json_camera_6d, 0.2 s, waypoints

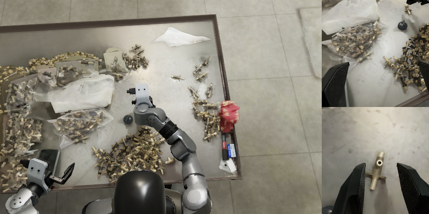R -70 -36 996, -5 -39 92, 100 -9 1, 35. L -318 170 769, 28 -52 80, 94 30 -14, 82. Camera 985, -1 -31 -95
{"right": {"position": [-0.070, -0.036, 0.996], "rotation": [-0.075, -0.918, -0.389, 0.996, -0.088, 0.015], "gripper": 0.035}, "left": {"position": [-0.318, 0.170, 0.769], "rotation": [0.164, -0.800, -0.578, 0.945, 0.296, -0.141], "gripper": 0.082}}

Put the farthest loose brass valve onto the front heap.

{"right": {"position": [-0.070, -0.039, 1.023], "rotation": [-0.065, -0.919, -0.388, 0.997, -0.074, 0.009], "gripper": 0.036}, "left": {"position": [-0.318, 0.169, 0.769], "rotation": [0.165, -0.799, -0.578, 0.945, 0.296, -0.140], "gripper": 0.082}}
